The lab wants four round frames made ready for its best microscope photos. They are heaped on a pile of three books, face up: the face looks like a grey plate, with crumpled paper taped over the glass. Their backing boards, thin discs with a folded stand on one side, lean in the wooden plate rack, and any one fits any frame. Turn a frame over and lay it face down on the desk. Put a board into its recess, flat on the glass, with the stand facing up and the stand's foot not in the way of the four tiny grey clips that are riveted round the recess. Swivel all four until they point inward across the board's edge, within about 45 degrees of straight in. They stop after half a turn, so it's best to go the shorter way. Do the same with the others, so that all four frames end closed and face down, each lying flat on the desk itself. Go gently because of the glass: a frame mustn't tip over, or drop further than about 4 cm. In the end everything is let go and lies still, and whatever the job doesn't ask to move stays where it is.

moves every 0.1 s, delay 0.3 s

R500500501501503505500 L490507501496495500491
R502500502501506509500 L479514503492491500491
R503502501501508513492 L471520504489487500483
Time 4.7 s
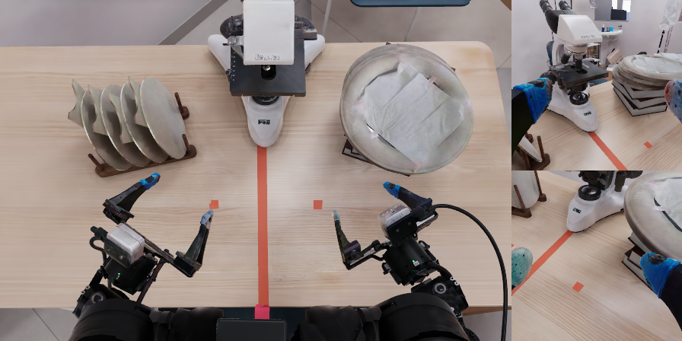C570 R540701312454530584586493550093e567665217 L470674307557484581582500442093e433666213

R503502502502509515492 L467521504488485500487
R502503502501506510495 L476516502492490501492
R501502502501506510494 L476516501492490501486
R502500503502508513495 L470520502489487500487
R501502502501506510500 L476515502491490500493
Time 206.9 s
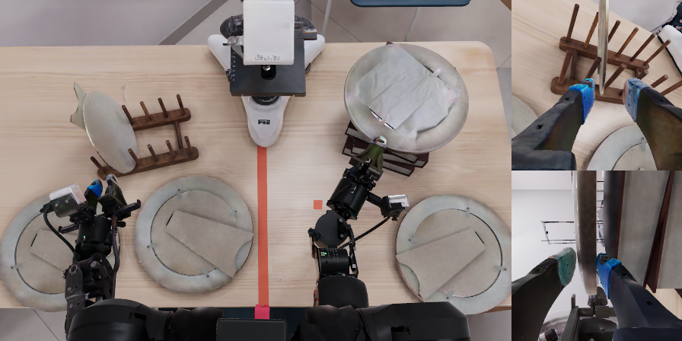C570 R554717345551500586500600500019e529686253 L426716327492533594592466520023e441681228

R499491497502501494490
R499483493503502489490
R498476489505504485490
R495475487505504483490e511502491
R494474487505504482490e515502492
R494473488504502480490
R496472488505503481490
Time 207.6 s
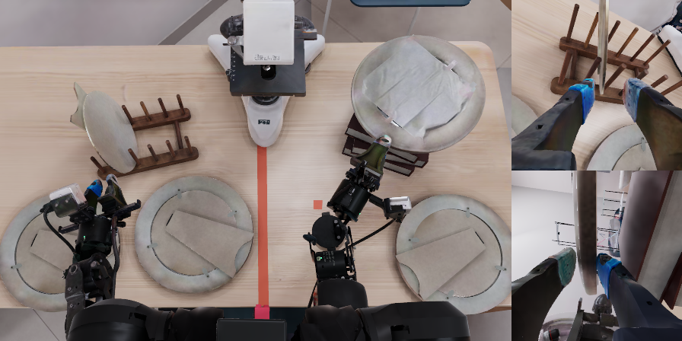C570 R555707341556484582519598506019e530686251 L426716327492533594592466520023e441681228

R498473487504505481490
R499474486504506480490e519501495
R499473486504506480490e522500495
R497473486504504480490
R496473486505505480490
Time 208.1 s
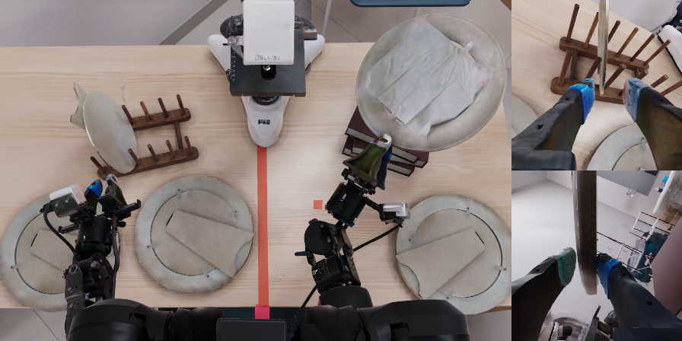C570 R553694336552460576548587513019e533687249 L426716327492533594592466520023e441681228

R498475484505507480490
R500476483505507481490
R499477482504507481490
R499477482504507480490
R499479481504507480490
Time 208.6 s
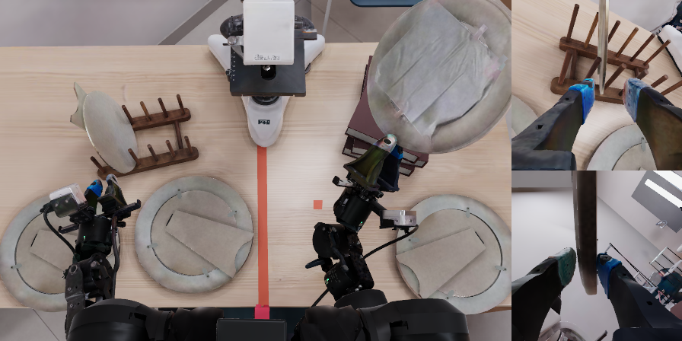C570 R552679330540437566575564516019e541687247 L426716327492533594592466520023e441681228

R500480480505508480490
R501483479504508480490
R502484480504508480490
R501487480503508480490
R501488480502508480490e508494483
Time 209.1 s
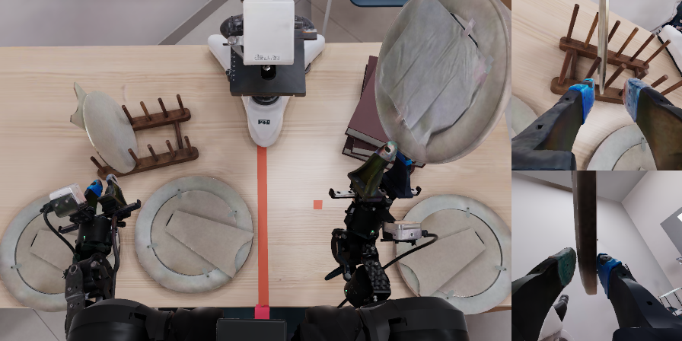C570 R550667323520421558593535515019e547685242 L426716327492533594592466520023e441681228

R501492480501508480490e506494481
R502494481501509480490
R502497482500508480490
R501498483500507480490
R502501484499507480490
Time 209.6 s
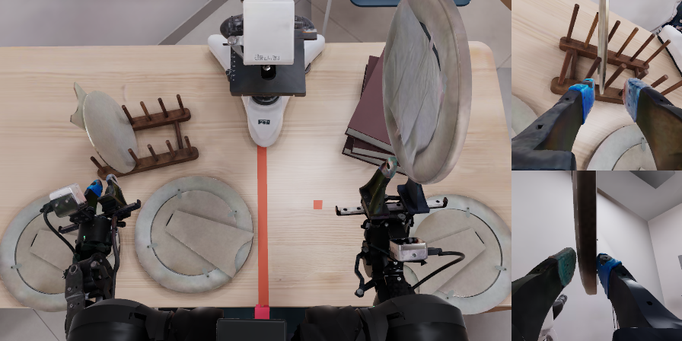C570 R548660313492416553600496508019e553682235 L426716327492533594592466520023e441681228

R502503484499507480490
R502506485498506480490
R502507487498506481490
R503509488498506481490e508487485
R503511488497505481490e507486486
